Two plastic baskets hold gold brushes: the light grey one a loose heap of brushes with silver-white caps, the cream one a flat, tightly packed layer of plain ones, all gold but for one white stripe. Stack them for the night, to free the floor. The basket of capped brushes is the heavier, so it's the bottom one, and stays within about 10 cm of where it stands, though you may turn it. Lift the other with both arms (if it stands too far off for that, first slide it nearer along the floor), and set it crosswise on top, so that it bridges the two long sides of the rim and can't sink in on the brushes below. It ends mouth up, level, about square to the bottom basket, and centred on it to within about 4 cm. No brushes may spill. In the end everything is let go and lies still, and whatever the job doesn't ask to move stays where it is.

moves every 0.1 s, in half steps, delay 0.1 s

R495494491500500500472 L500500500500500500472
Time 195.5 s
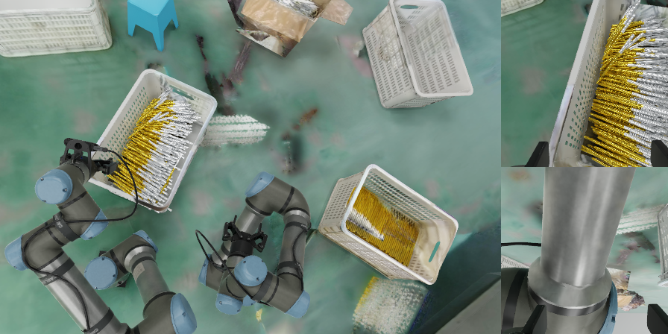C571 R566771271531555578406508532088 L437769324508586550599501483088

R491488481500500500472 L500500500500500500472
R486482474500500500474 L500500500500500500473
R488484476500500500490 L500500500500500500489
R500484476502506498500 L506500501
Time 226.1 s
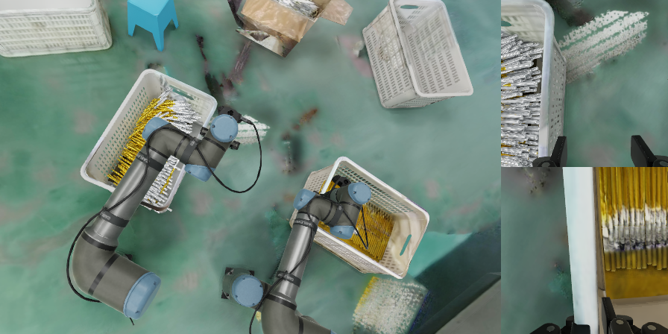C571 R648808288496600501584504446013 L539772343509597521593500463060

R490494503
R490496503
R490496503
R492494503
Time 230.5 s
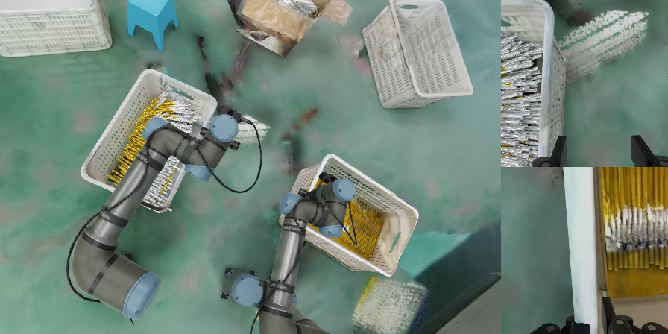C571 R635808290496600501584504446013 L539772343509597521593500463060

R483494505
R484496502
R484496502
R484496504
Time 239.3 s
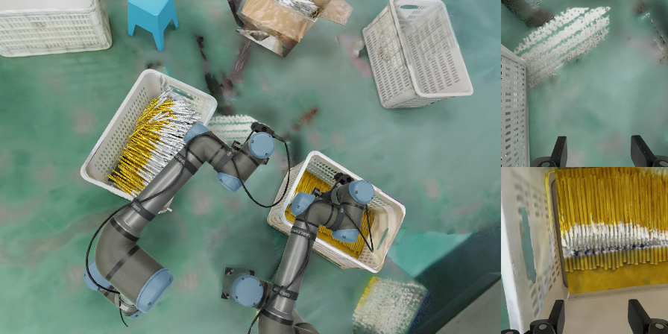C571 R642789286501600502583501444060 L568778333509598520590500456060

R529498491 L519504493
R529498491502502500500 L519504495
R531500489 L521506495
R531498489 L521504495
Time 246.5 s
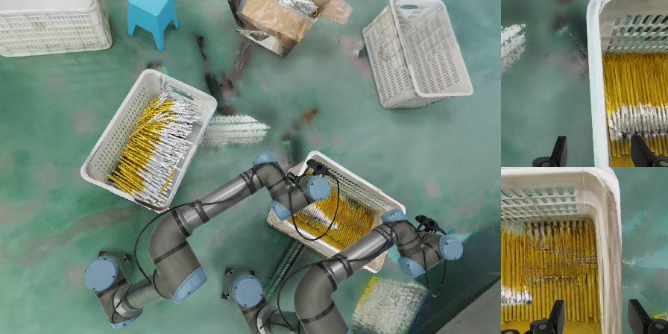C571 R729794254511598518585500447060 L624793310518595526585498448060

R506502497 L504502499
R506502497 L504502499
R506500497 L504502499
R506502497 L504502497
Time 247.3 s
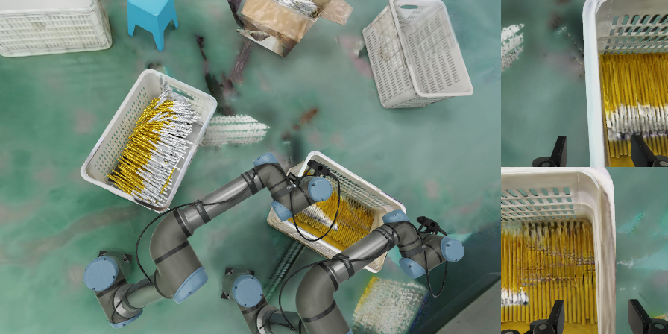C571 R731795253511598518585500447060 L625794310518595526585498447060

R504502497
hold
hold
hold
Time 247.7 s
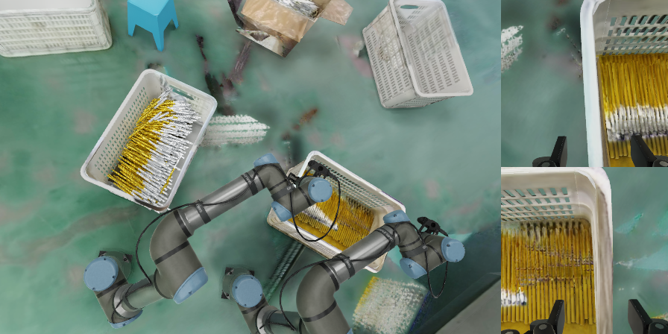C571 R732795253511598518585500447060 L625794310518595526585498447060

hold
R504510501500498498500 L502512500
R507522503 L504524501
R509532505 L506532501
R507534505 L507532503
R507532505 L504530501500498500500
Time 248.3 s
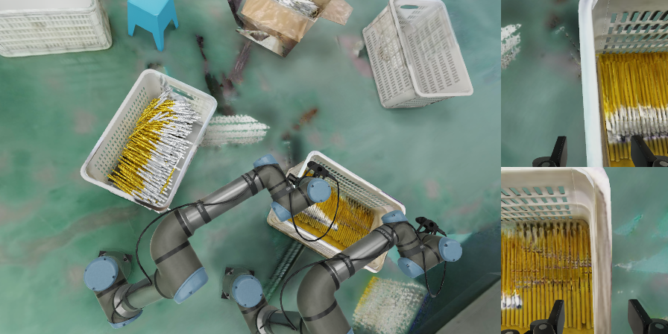C571 R733798253512598518585499448060 L626798310518595526585499447060

R505530503 L504528501
R505524503 L504524501
R502522502 L504522501
R500522502 L502522500
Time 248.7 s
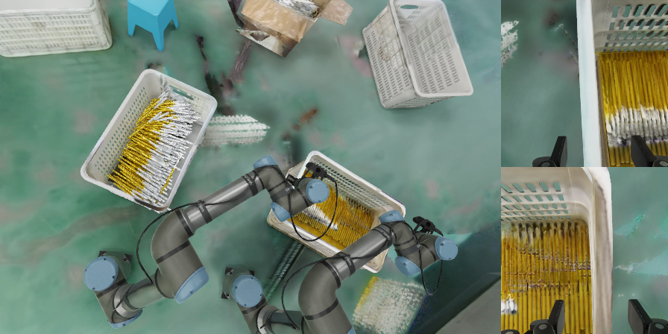C571 R734803254512598518585499448060 L627803310518595527585499448060

R500522500 L500520500
R500518500 L500518500
R500516500 L500514500
R498516500 L500514500
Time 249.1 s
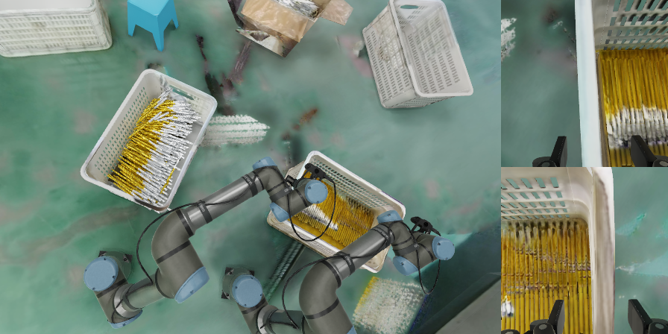C571 R735806254512598518585499448060 L627806310518595527585499448060

R498514500 L500512500
R498512500 L500510500
R500512500 L500508500
R500512500 L500508500
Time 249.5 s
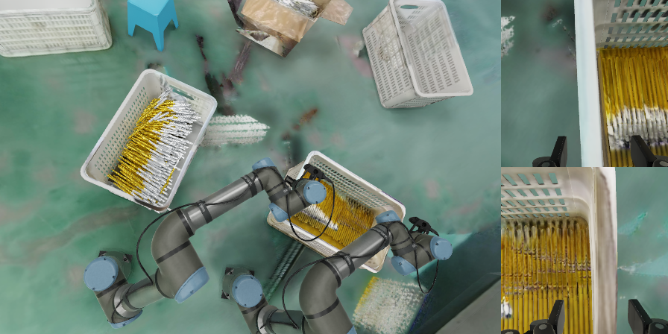C571 R734808254512598518585499448060 L627809310518595527585499448060

R498510500 L500506500
R498508500 L498506500
R498508500 L500506500
R500506500 L500506500
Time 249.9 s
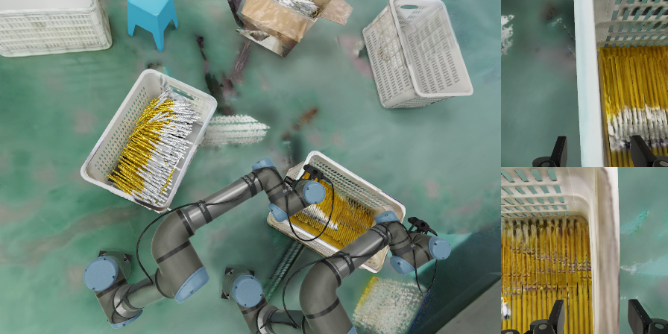C571 R734810254512598518585499448060 L627810310518595526585499448060

R498508500 L500502502
R498508500 L498504500
R498508500 L500504500
R500506500 L500506500
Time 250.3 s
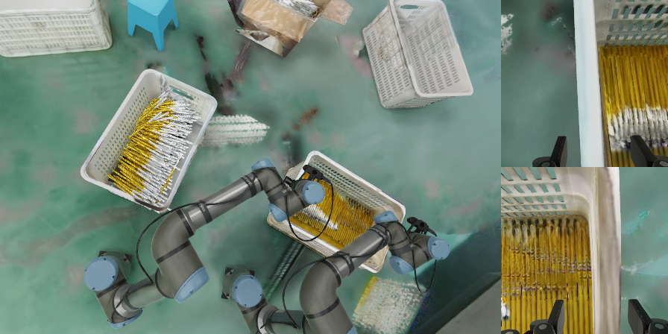C571 R734811254512598518585499448060 L627811310518595526585499448060

R500508500 L500504502
R500508500 L500506500
R498508500 L500504500
R498508500 L500506500
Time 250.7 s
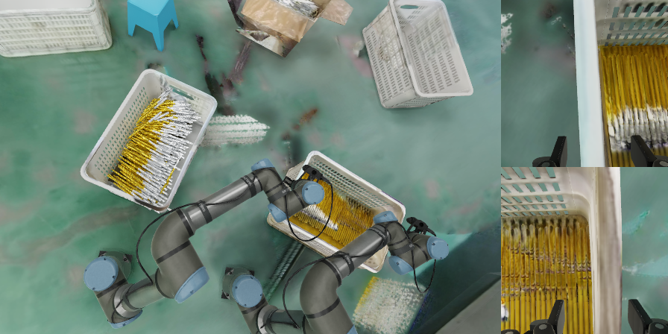C571 R735812254512598518585499448060 L627812310518595527585499448060

R498508500 L500504500
hold
hold
hold
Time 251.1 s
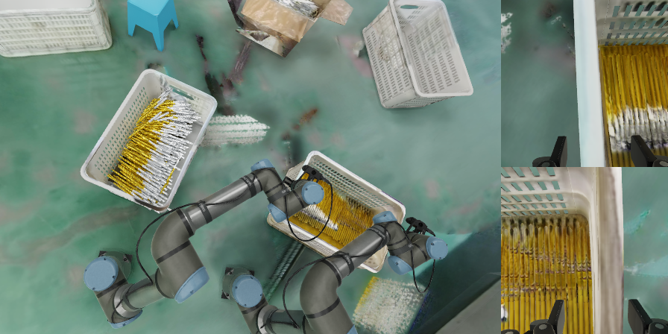C571 R734813254512598518585499448060 L627812310518595527585499448060

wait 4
R500500500500500500460 L500500500500500500460
R500500500500500500460 L500500500500500500460
R500500500500500500460 L500500500500500500460
R500500500500500500460 L500500500500500500460
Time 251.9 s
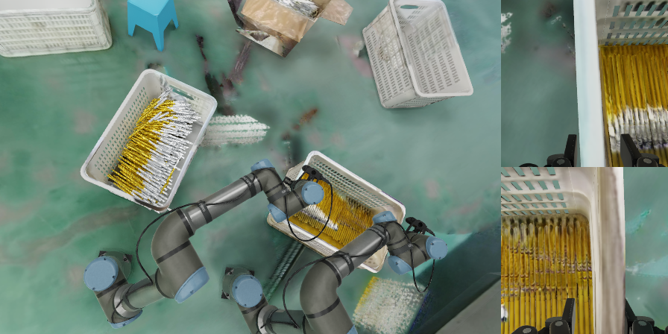C571 R734813254512598518585499448033 L627813310518595527585499448034

R500500500500500500476 L500500500500500500474
R500500500500500500486 L498500500500500500484
R500500500500500500488 L496500503500498500488
R500500500500500500488 L496500503500498500488
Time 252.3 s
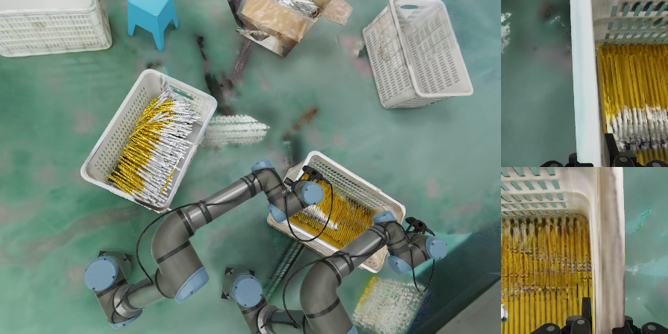C571 R734813254512598518585499448013 L627812310518595527585498447013

R500500500500500500488 L496500503500500502488
L496500503
L496500503
L496500503
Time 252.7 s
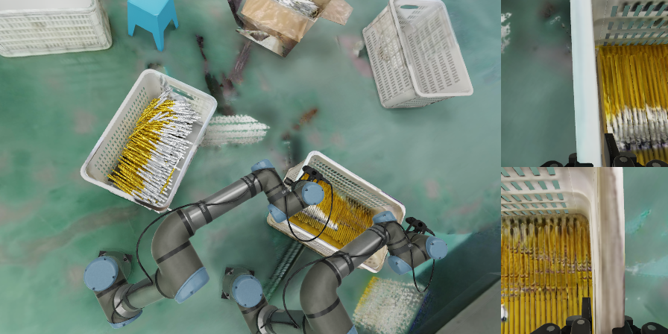C571 R734813254512598518585499448013 L627812310518595527585498447013

L496500503
L496500503
L496500503
L496500503
L496500503
L496500503
L496500503
L496500503
L496500503
L496500503
L496500503
L496500503
L496500503
L496500503
R502496498 L498498502
R502494498 L500494500
R502488498 L500490500
R502484500 L498486502
R500478500 L498478502
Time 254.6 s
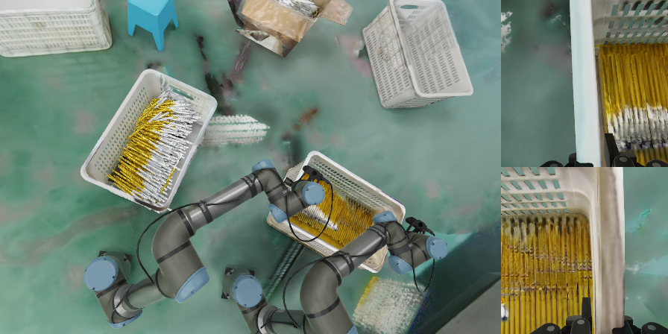C571 R734813254511598518585500448013 L627812309517595526585499447013

R500472502 L499474504
R496468503 L495468505
R497462505 L493464507
R491460507 L487460508
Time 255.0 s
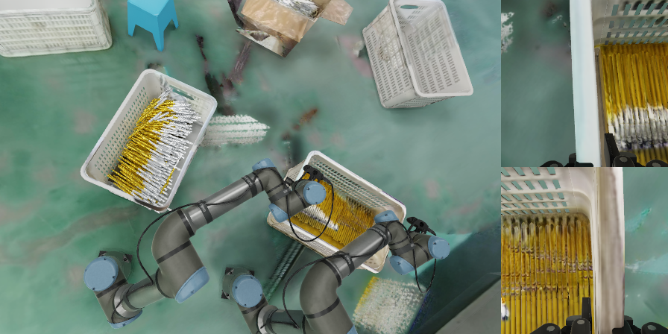C571 R733811254511598518585500448013 L626810309517595526585500447013

R489458508 L485458508501498496490
R485458508 L481456509
R485458508502498498490 L481456507
R485458508 L481458509
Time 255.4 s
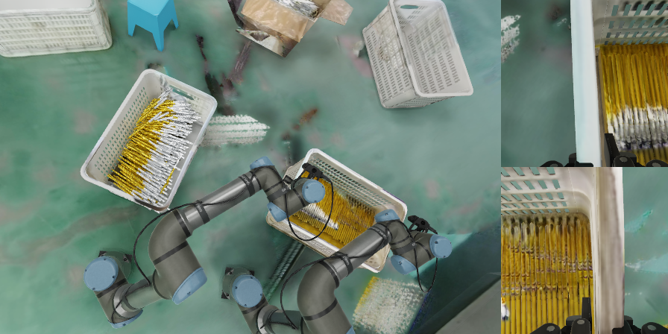C571 R731806255511598518585500448013 L624805310517595526585499448013

R485458508 L481460509
R485458508 L481460509
R489462508 L485464506
R487464508 L483466507
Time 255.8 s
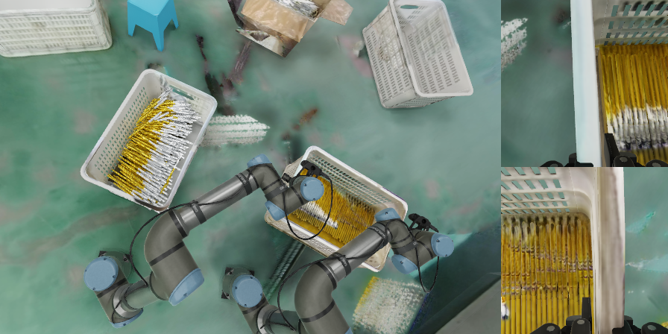C571 R728801257510598518586500449013 L620800311517595526586499448013

R485464508 L481464509
R479462509 L477462510500498498490
R481464509 L477462510
R481462509 L477464510
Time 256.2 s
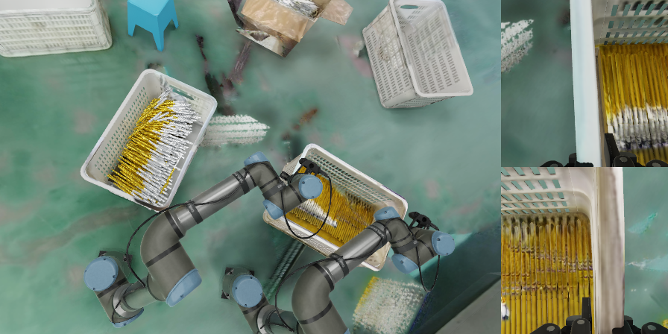C571 R725797258511598518586500449013 L617796312517595526586499449013

R479464511502498498490 L477460510
R479462509 L475460510
R483466509 L479468507
R483466509 L479468507
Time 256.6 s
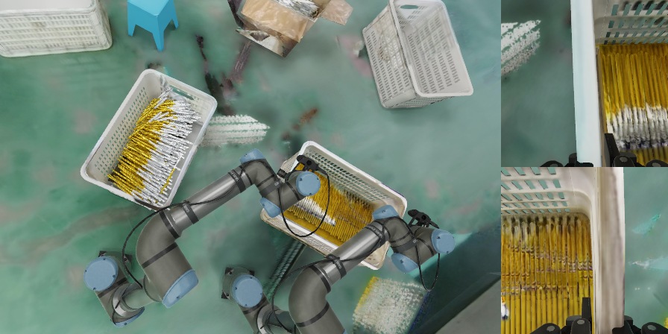C571 R721793260510598518586500449013 L613792314517595526586498449013

R483466509 L479468507
R479464509 L475466510502498500490
R479464509 L475466510
R479464511 L473466510
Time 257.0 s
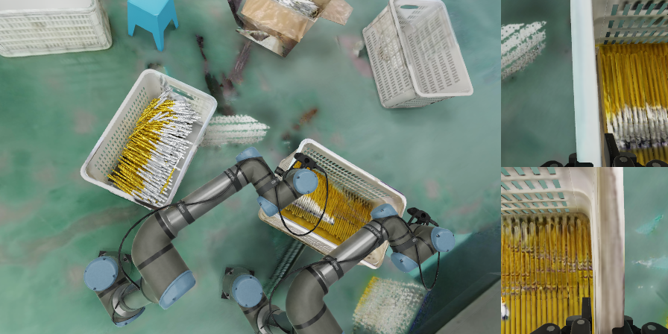C571 R717789261510598518586500449013 L609788315517595526586499449013

R477464512502498498490 L475464510
R479466511 L475466508
R483470507 L479470507
R481468509 L477470508
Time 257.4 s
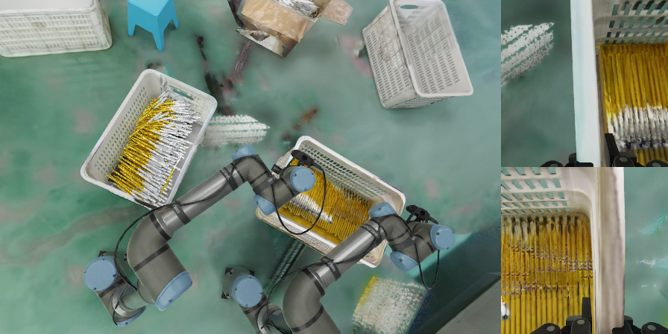C571 R713785263510598518587500450013 L605784316516595526586499450013

R481468509 L477470508
R477464512 L473468508
R479466509 L475468508502498498490
R477466510502498498490 L473466508
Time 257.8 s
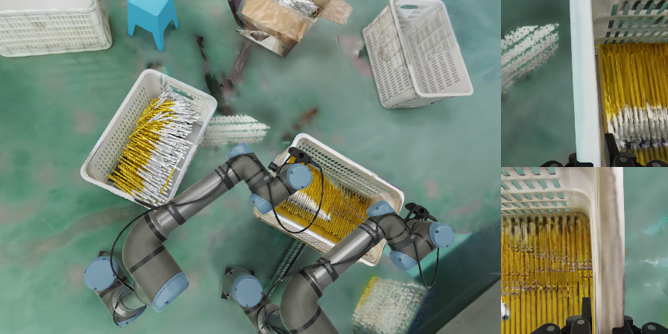C571 R710782265510598518587500450013 L601781317516595526586499450013

R477466510 L473466510
R477466510 L473466510
R481468509 L477472508
R481470507 L477472508
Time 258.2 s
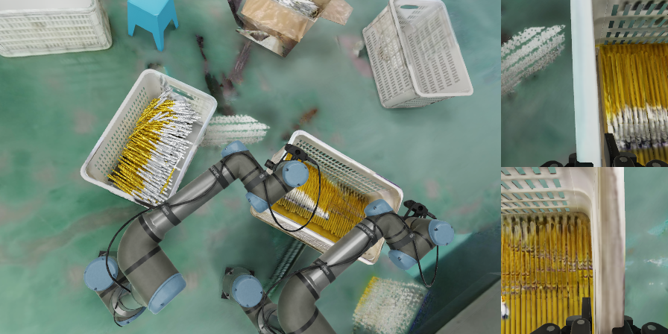C571 R705778266510598518587500451013 L597777318516595527587499450013

R479470509 L475472508
R477466510 L473468508502498498490
R477466510 L473468508
R477466510502498498490 L473468508
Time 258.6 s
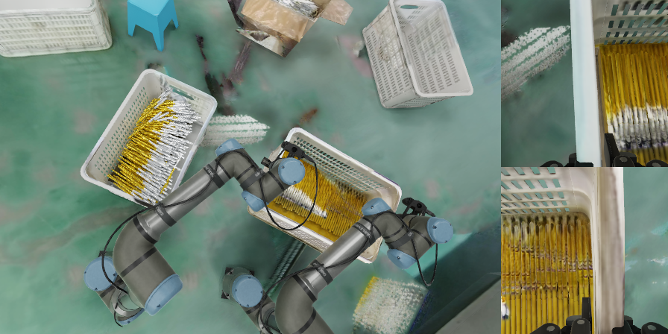C571 R702774268510598518587500451013 L593774319516595527587499451013

R477468510 L473468510
R477468510 L473468508
R481470507 L477472508
R481470507 L477470508
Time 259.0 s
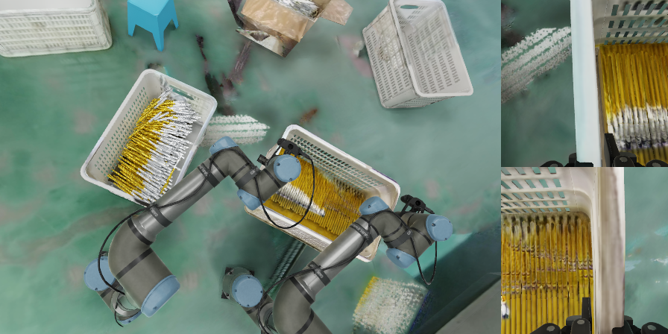C571 R697771270510598518588500452013 L588770321516595527587499451013

R481470507 L477472508500498500490
R477468510 L473468508
R477468510503498495490 L471466509
R475468510 L471468510
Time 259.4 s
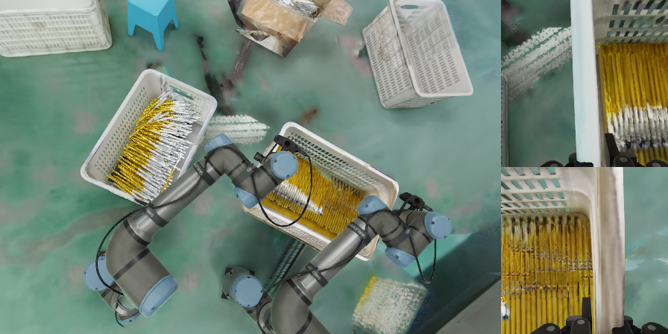C571 R694767271510598518588500452013 L584767322515595526588499452013

R475468510 L471468509
R477470510 L473470508
R481472507 L477472508
R481472507 L477472508502498498490
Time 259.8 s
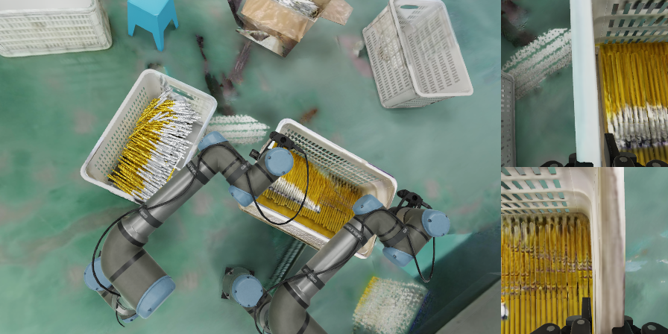C571 R689764273510598519588499453013 L580763323515595526588499452013

R479470507 L475470508
R475468510 L471466509
R475470508502498500490 L471470509
R475470510 L471470509
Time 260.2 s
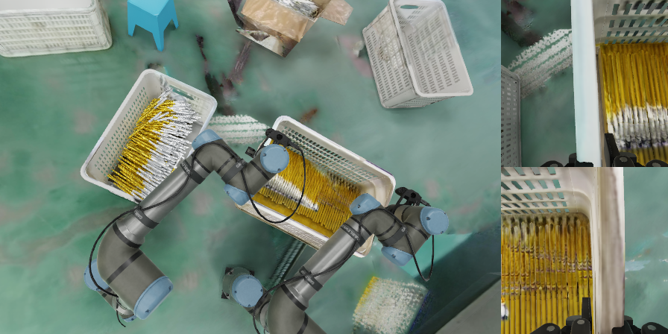C571 R685760275510598518588500453013 L576760324516595527588499453013

R475468510 L471468509
R475468510 L471468509
R481472507 L477470508
R481474507 L477472508502498498490
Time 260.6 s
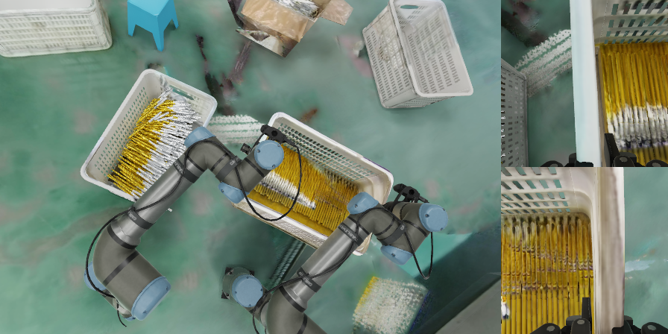C571 R681757277510598519589500454013 L571756326516595527588499453013

R479472507 L475472508
R475470508 L471468509
R475470508 L471468509
R475472508502498498490 L471470509
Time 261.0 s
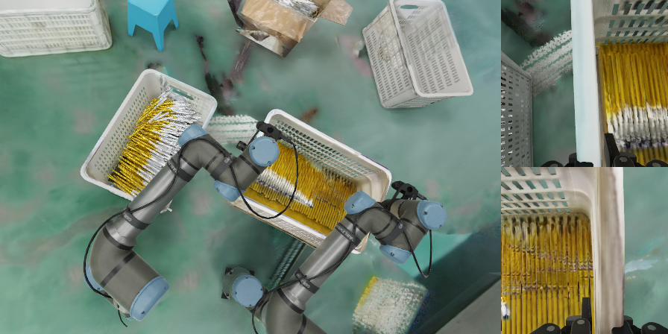C571 R677754279510598519589500454013 L567753327516595527588499453013

R475470510 L471470509
R475470508 L471470509
R479474507 L475472508
R479476505 L475472506502498498490
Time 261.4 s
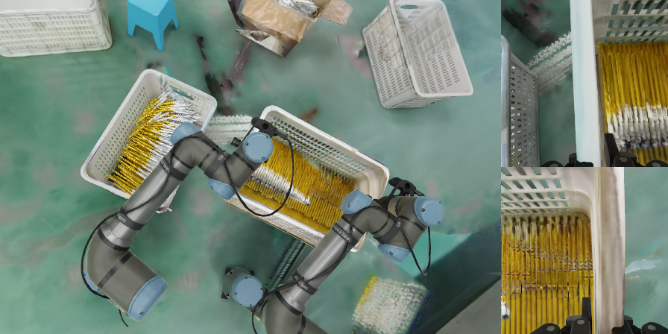C571 R672750281510598519589500454013 L562750328516595527589499453013

R477474508 L473472508
R475472508 L469470509
R475472508 L469470509
R475472508 L471470507
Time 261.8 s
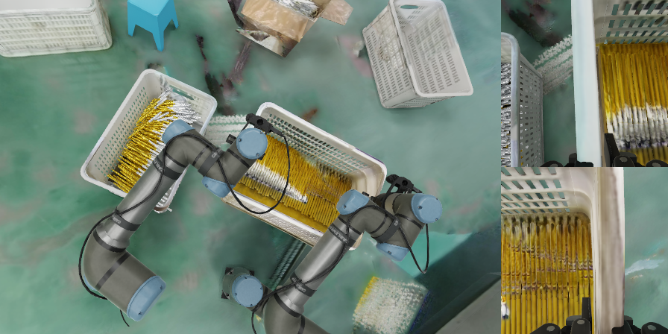C571 R668748282510598519589500455013 L558747330516595527589498454013

R475472508 L471470509
R475472508502498498490 L469472509502498500490
R479476507 L475474508
R481478507 L477476506
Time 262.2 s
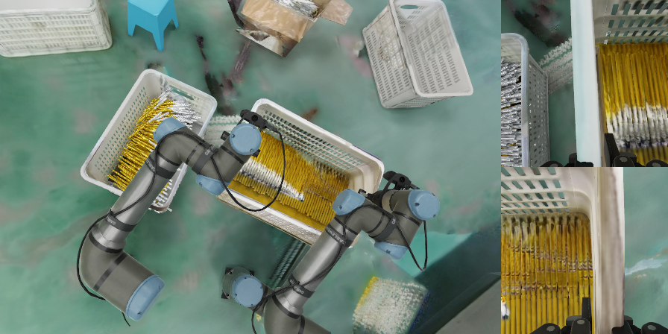C571 R664744284510598519589500455013 L553744331515595527589498455013

R483480505 L479478507
R481480505 L477480506
R482480503 L479480505
R484480502 L481480505
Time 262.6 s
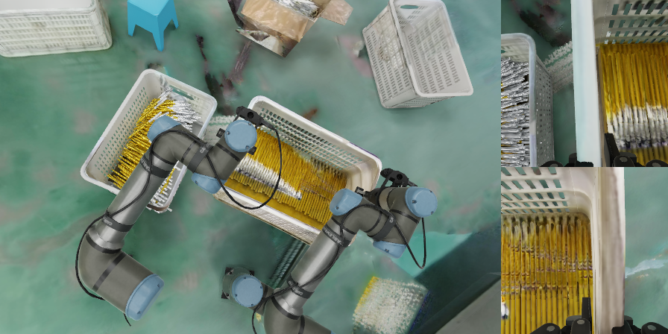C571 R660742286510598518590500455013 L549742332515595527589499455013

R488482502 L484482504
R488482504 L484482504
R490484502 L486482502
R490484502 L486482502
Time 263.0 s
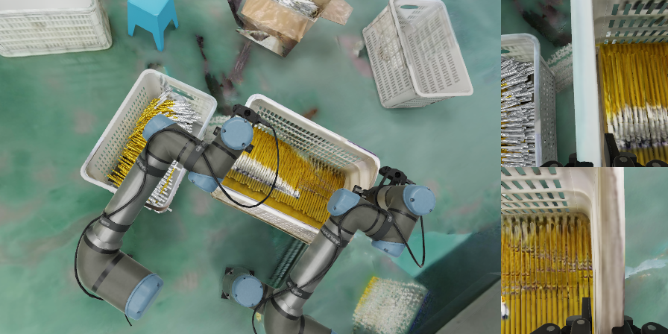C571 R658741287510598518590500455013 L547741333515595527589499455013

R492486499 L488484502
R492486501 L488484502
R492486499 L490484502
R494486501 L490484502
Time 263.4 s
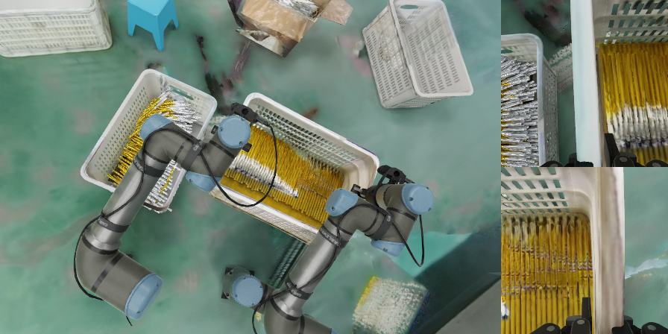C571 R656740287510598518590500455013 L545740333515595527589499455013

R494486499 L490486502
R494488499 L492486501
R494488501 L492486501
R496488499 L492486501
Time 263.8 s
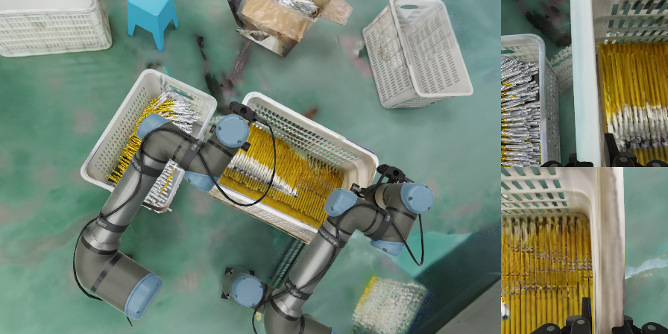C571 R655739288510598519589499455013 L544739334515595527589499455013

R496488499 L492488501
R496490501 L492488501502498498490
R496490501 L492486501
R496490501 L492488501
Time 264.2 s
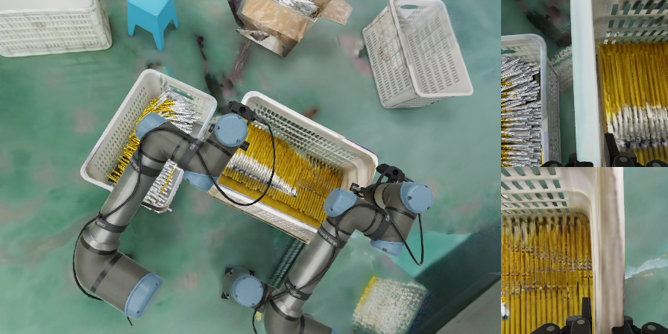C571 R655739288510598519590499455013 L543738334515595527589498455013

R496490499 L492488501
R496488499 L492488501
R496488499 L492488501
R496488499 L492488501
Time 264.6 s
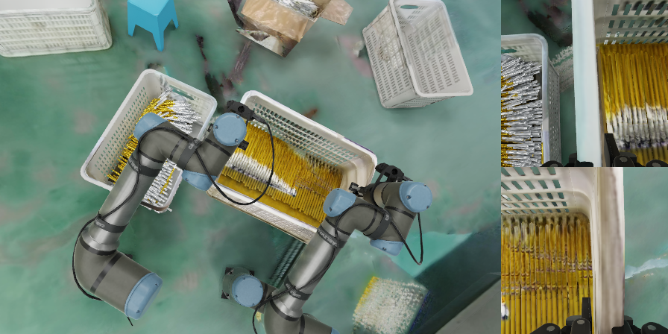C571 R654738288510598518590499455013 L543738334515595527590498456013

R498490498 L494488501
R500490498 L496488501
R500490498 L496488501
R500492498 L498490500
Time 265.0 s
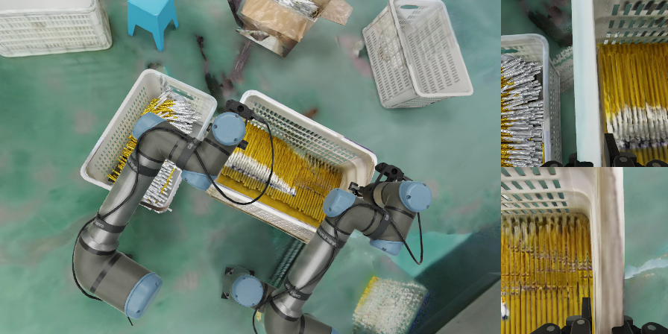C571 R653738289510598519590500455013 L542738334515595527590498456013

R500492498 L498492500
R502492498 L498494500
R502492498 L498494500
R501492496 L498494500
R501492496 L498494500
R502492498 L498494500
R502492498 L498494500
R502492498 L498494500
R502492498 L498494500
R502492498 L498494500
R502492498 L498494500
R498490498 L494494501
R494488499 L492492501
R488486502502498498490 L484488504
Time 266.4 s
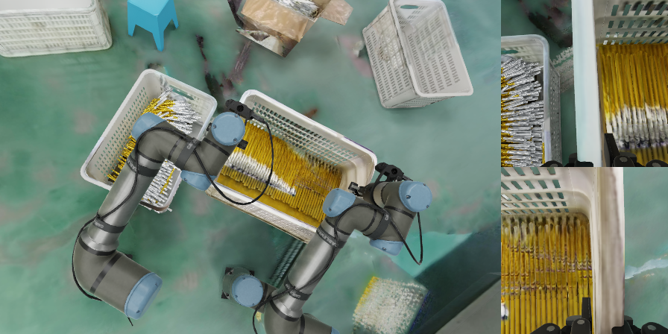C571 R653738289510598519590500455013 L542737334516595527590498456013

R486484502 L483488505
R479480505 L475484508
R477478506 L473484508
R473478508 L469482509
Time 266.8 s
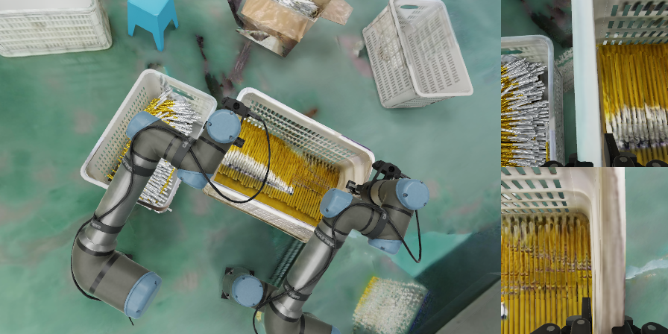C571 R650737290510598519590499456013 L539735336516595527590498456013

R473478508 L469482509
R473478508 L469482509502498500490
R473478508 L469482509
R473478508 L469484507
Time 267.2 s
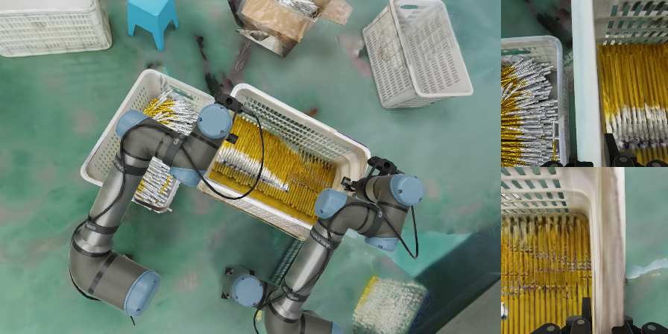C571 R645734292510598519590499456013 L533733337516595528590498456013

R479482505 L475488506
R481482505 L477488506
R479484505502498500490 L475488506
R473480508 L469484509
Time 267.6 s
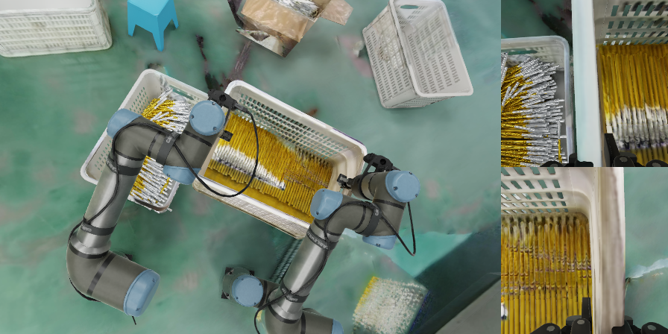C571 R640732294510598519590499456013 L529731339516595528590498456013

R471482509 L467486509
R473482508 L467486509
R473484508 L469486509
R475482508 L469486509500498500490
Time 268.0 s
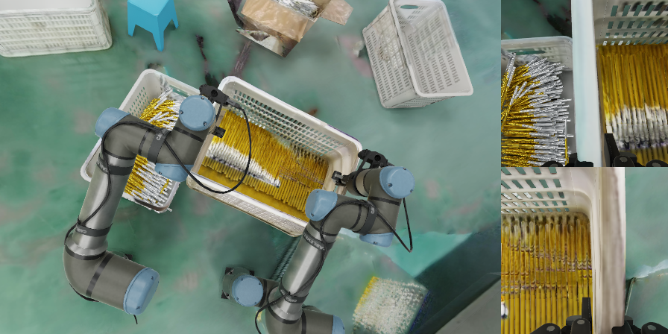C571 R635730296509598519590500457013 L523729340516595528590498456013

R479484505 L475488508
R479486505 L475492508
R479486507 L473492508
R473486508 L469488509
